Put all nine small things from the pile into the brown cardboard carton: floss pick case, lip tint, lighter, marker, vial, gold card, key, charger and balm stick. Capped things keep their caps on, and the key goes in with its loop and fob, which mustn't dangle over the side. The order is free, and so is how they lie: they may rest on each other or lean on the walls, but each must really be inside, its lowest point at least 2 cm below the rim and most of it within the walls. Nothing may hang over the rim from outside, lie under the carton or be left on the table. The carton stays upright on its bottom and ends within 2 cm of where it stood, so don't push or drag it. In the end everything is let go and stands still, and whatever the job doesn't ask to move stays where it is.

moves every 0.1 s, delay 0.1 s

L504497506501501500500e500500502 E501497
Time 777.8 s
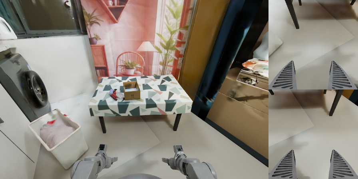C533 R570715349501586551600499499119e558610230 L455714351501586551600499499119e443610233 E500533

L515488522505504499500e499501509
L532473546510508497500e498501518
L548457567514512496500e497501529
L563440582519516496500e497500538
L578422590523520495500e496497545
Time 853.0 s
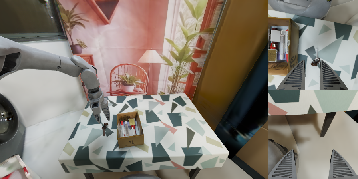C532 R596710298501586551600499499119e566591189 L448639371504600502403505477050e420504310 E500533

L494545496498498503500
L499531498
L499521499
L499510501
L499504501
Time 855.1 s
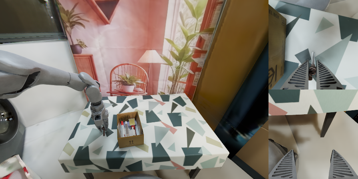C532 R596710298501586551600499499119e566591189 L444659370500600500403500476023e424517314 E500533

L499504499
L499503499
L499502499
L500502500
L500503500
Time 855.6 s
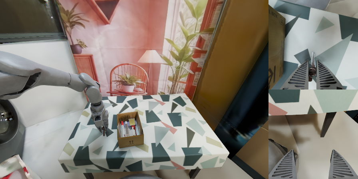C532 R596710298501586551600499499119e566591189 L444660369500600500403500476023e424517314 E500533

L499504500
L499504500
L499503500
L499503500
L500503500
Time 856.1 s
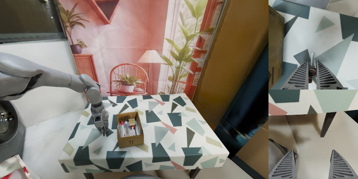C532 R596710298501586551600499499119e566591189 L444661369500600500403500476023e424518315 E500533

L500503500
L500500500
hold
L500499500
hold
L500500500500500500476
L499500500500500500476
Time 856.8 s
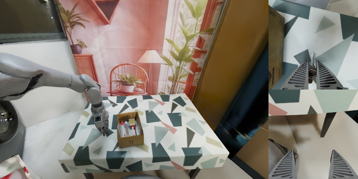C532 R596710298501586551600499499119e566592189 L445661370500600500403500476017e425518315 E500533

L499500500500500500491
L499500500500500500491
L499500500500500500491
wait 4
L500492500
L500483500
L500466500
L501454500
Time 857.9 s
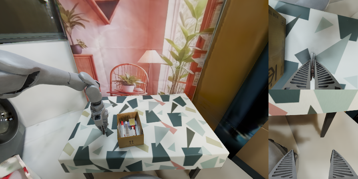C532 R596710298501586551600499499119e566592189 L444656370500600500403500476010e423515314 E500533

L501443502
L500439502
L501437502505501501491
L502438502508502502491
L517443505511502502491
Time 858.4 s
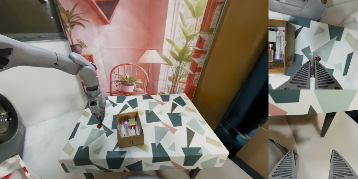C532 R596710298501586551600499499119e566592189 L444630369499600503403499477010e417499307 E500533

L529450508512502502491e489471478
L546469508513502502491e500480489
L554487508514503503491
L559497506514504503491
L560499505513503503491
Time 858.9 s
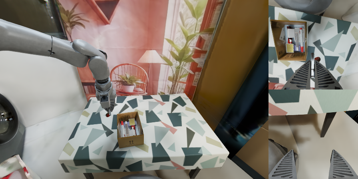C532 R596710298501586551600499499119e566592189 L464614372496597525402501481010e416487301 E500533

L560504504512503503491
L559509503510503503491
L544527501506502502491
L530544499504502501491
L515545492
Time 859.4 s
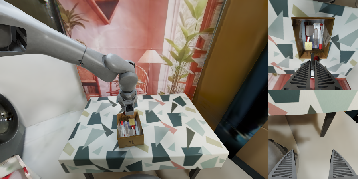C532 R596710298501586551600499499119e566592189 L489618375494590543401500485010e432489308 E500533

L507536487e516518511
L504523481e510509506
L505513477
L505511476
L503512476
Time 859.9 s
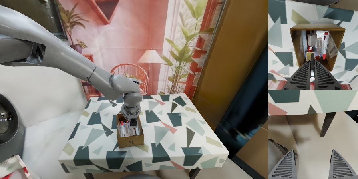C532 R596710298501586551600499499119e566592189 L493631368495590544401501486010e438496313 E500533

L503515478
L501520477
L498524478
L499523482
L501513491
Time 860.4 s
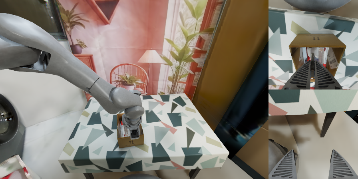C532 R596710298501586551600499499119e566592189 L494638359495590544401501486010e440499314 E500533

L501506495
L501502498
L500501498
hold
hold
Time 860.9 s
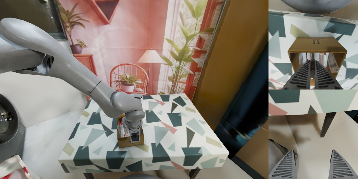C532 R596710298501586551600499499119e566592189 L494640357494590543401501486010e441501315 E500533

hold
hold
L500501500500500501540
L500501500500500501540
L500500500500500500532
L500500501500499500508
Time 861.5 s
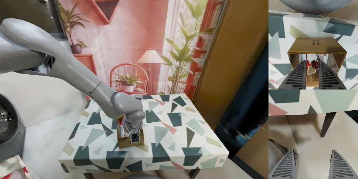C532 R596710298501586551600499499119e566592189 L494641357494590543401500486045e442502315 E500533

hold
hold
hold
hold
L500492500
L500483500
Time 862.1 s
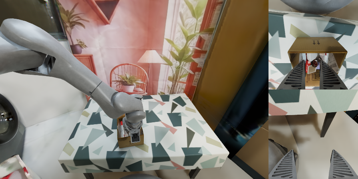C532 R596710298501586551600499499119e566592189 L494640357494590543401500486049e441501315 E500533

L500467500
L499456500
L499459502
L499467502
L499482501e499482491
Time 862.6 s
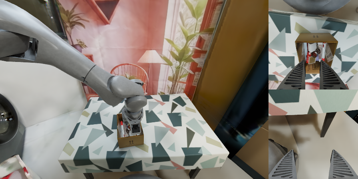C532 R596710298501586551600499499119e566592189 L494625357493590543401500485049e437491311 E500533

L500493500e502489495
L501498500
hold
hold
hold
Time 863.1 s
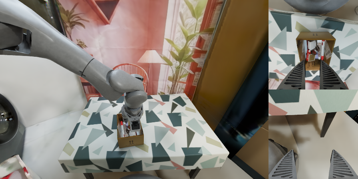C532 R596710298501586551600499499119e566592189 L494621358493590543401500485049e437488309 E500533

hold
hold
hold
hold
hold
